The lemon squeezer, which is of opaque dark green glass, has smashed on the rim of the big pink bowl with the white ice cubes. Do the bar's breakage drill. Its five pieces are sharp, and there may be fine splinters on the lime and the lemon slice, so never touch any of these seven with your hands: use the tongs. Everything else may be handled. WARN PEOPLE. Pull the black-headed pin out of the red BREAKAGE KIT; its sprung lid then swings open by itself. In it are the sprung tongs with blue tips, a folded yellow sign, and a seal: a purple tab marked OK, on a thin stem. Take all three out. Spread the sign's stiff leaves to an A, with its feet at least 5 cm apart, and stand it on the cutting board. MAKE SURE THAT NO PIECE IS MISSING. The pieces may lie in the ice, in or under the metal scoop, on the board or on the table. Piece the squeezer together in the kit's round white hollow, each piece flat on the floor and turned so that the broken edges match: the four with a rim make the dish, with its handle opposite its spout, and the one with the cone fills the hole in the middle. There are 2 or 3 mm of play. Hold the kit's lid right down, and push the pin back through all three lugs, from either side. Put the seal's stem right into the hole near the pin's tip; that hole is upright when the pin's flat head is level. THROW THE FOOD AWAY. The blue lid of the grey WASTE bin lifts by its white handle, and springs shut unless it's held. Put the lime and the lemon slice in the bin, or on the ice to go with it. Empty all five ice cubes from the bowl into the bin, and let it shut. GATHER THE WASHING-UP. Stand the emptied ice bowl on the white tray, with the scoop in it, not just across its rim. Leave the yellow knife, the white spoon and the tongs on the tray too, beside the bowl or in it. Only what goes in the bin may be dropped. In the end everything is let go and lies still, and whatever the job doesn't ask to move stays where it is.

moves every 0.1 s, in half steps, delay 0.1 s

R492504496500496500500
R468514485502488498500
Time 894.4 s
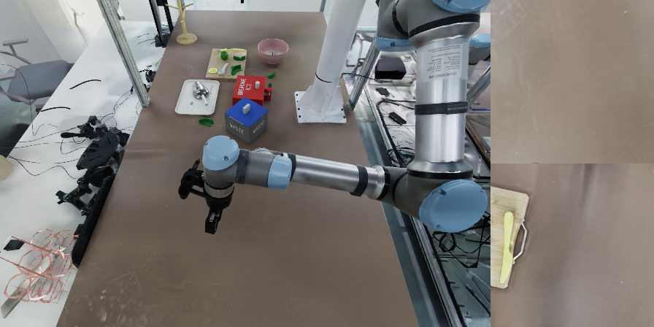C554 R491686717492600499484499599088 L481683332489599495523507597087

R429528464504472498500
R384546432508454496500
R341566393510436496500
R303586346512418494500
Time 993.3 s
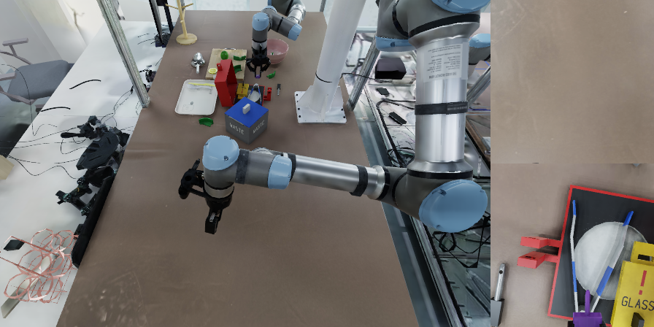C554 R518721567500600504400500498025 L481683332489599495523507597087

R560462564504578492490
R554464558504572494490
R550468553504564494490
R543470547504556494490
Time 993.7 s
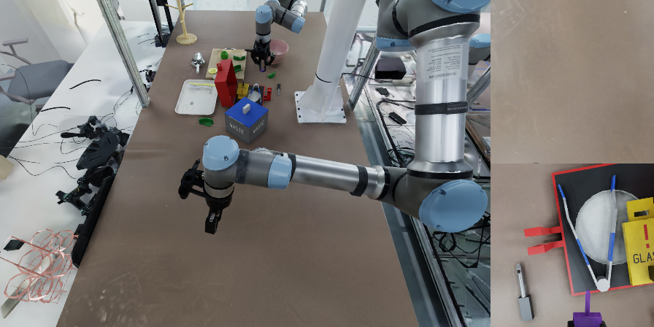C554 R525716574505600504405503531025 L481683332489599495523507597087

R537474539504548494490
R531480531504538496490
R523486523504528496490
R514492516502518498490
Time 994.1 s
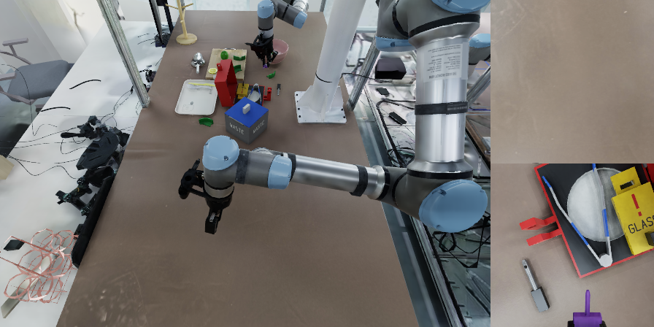C554 R530713579508600504413505550025 L481683332489599495523507597087

R508496510502510498490
R504500508
R502500506
R502502504
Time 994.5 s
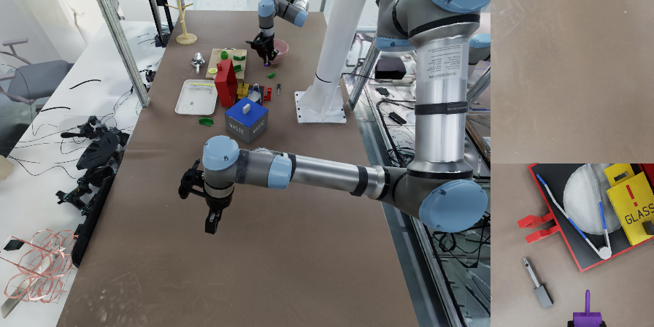C554 R531712580509600504416505554025 L481683332489599495523507597087

R502502504
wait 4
R498506504500504500490
R490518508502514500490
R476538515504530498490
R461562527506550496490
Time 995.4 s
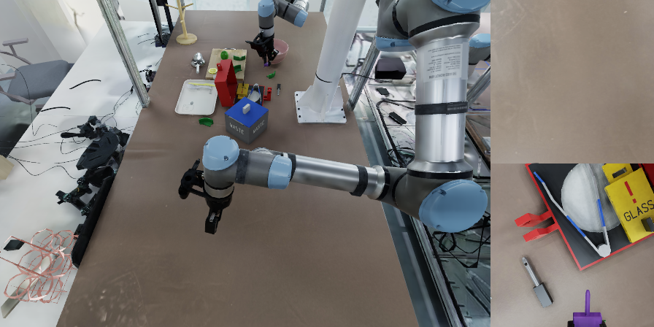C554 R531713581509599505418505557025 L481683332489599495523507597087

R447582540508568494490
R438598554508582492490
R432610566510592492490
R428612578512596492490
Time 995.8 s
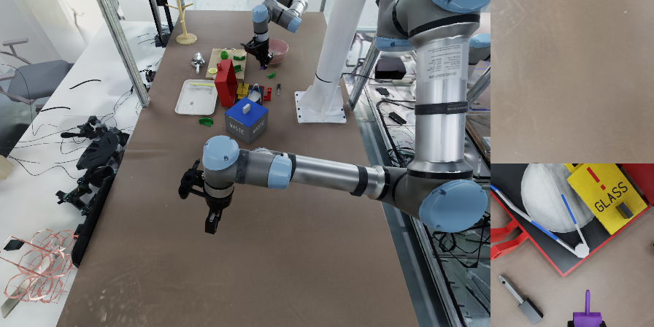C554 R526722585513599505435505576025 L481683332489599495523507597087

R431610584512596492490
R437600584512590492490
R446584578510576492490
R460562561508558494490
